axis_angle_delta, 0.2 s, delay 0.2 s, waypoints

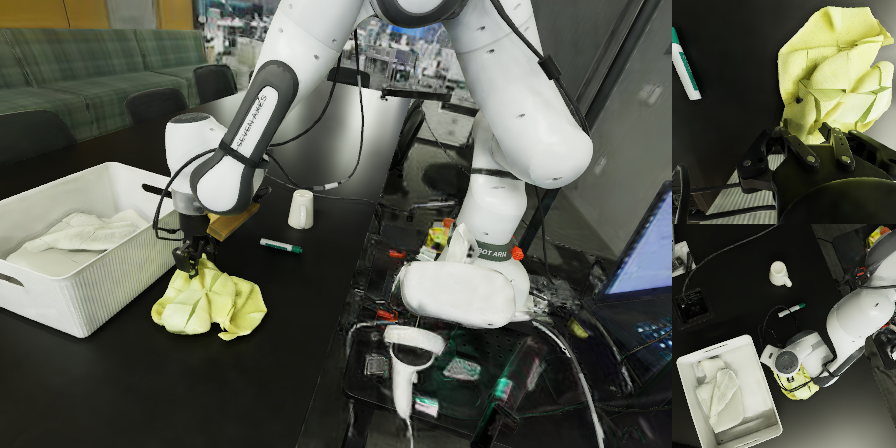R 563 168 48, 0 0 -100, 1 100 0, 57. Camera 170 660 575, 18 -83 -53, -95 -29 14

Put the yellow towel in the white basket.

position: 0.0 -0.2 0.0; rotation: -0.38 -0.67 -0.64 0.1; gripper: 0.0
